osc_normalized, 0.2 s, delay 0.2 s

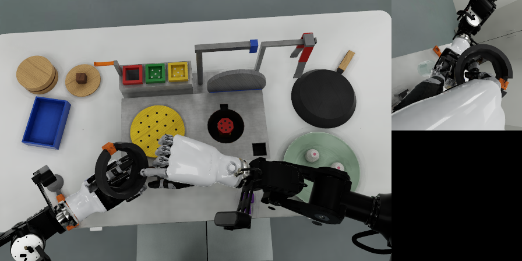R 266 104 209, -15 89 -43, 30 46 84, 26, tips -1 124 193, 0 170 211, -15 120 159, -37 126 154, -58 132 150. L 309 125 212, 32 -68 66, 58 -42 -70, 8, tips 6 113 199, 7 157 212, 18 115 159, 40 119 155, 62 123 151. Camera 150 -4 866, 30 1 -95, -5 -100 -3

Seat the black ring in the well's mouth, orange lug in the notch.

[0.000, 0.007, -0.004, -0.003, -0.010, 0.000, 1.00, 0.000, 0.040, -0.017, -0.007, -0.050, -0.004, 0.000, 0.000, 0.000, 0.000, 0.000, 0.000, 0.000, 0.000, 0.000, 0.001, 0.001, 0.002, 0.000, 0.000, 0.000, 1.00, 0.000, 0.000, 0.000, 0.000, 0.000, 0.000, 0.000, 0.000, 0.000, 0.000, 0.000, 0.000, 0.000, 0.000, 0.000]
